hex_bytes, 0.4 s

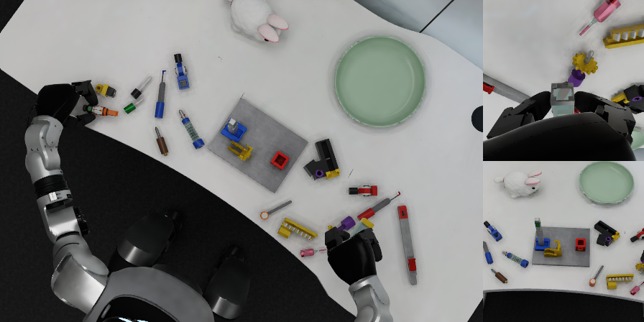R 229 1308 -68, 29 89 35, -77 0 63, 23, tips -10 59 134, -11 91 131, -47 33 64. L -325 1362 212, 49 87 -8, 20 -3 98, 18, tips 4 69 123, 7 94 130, 44 39 55. Camera 1392, 0 100 7, 100 0 0

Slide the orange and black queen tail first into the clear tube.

7B3D2063E8E37B92B0FFF800800800800800800800800800384AB66F45A37D2BB6FFF800800800800800800800800800
